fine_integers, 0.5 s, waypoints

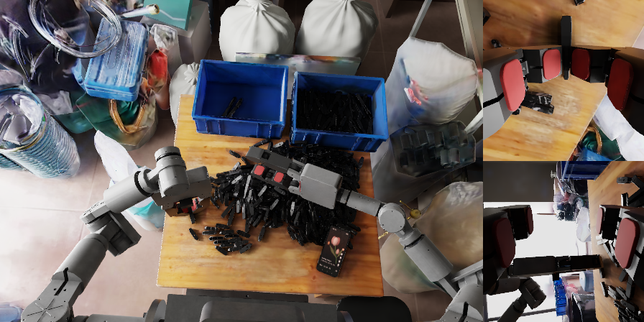R 538 5 168, 38 91 -17, -7 -15 -99, 106. L 413 222 6, -1 0 -100, -30 96 0, 3. Camera 41 17 1291, 41 3 -91, 6 -100 0
53849,519,16822,-17139,3504,-2887,10600,41329,22232,617,4677,-30939,-47,265

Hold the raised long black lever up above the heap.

53839,825,17461,-17189,3541,-2906,10563,41713,22454,5142,8005,-30195,32,0
